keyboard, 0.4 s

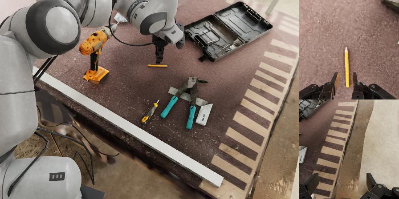R 552 459 190, 17 87 46, 94 -1 -33, 88. L 99 797 695, 2 100 1, 0 1 -100, 30. Camera 854, 6 86 51, 100 -7 0

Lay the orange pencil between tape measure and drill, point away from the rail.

L> a1 r1 s1
